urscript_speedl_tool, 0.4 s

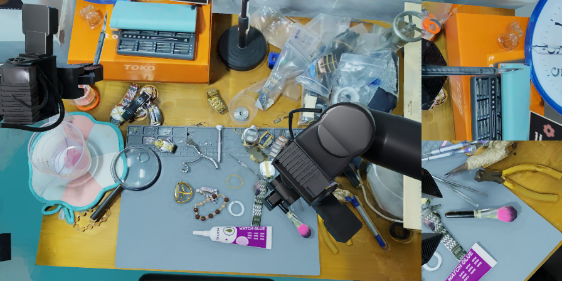R 147 902 148, -3 100 1, -77 -1 -64, 44. L -240 808 388, 20 82 53, 98 -13 -17, 12. Camera 987, 0 96 28, 100 0 0

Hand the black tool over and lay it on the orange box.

speedl(in_tool([0.008, -0.002, 0.010, 0.03, 0.05, -0.05]), a=5) # right
rq_move(145) # right
speedl(in_tool([0.029, -0.061, 0.048, 0.30, -0.19, 0.04]), a=5) # left
rq_move(255) # left
